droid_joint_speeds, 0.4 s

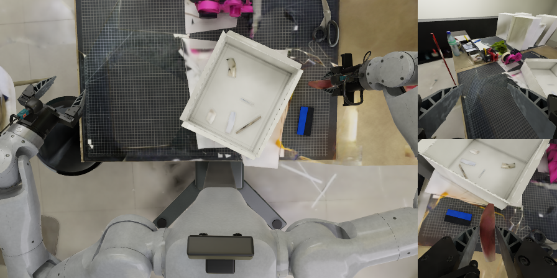R joints 6 -17 -24 -86 29 -1 70, 381 -314 128, -2 41 -91, 100 8 1, 27. L joints 151 -35 -160 -120 -57 41 -37, 359 390 283, 76 -33 -56, -40 -92 0, 83. Camera 287 4 1049, -8 3 -100, 0 -100 -3

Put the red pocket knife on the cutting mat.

[-0.45, -0.28, -0.15, 0.47, 0.05, -0.40, -0.43, 1.00, 0.00, 0.00, 0.00, 0.00, 0.00, 0.00, 0.00, 0.00]
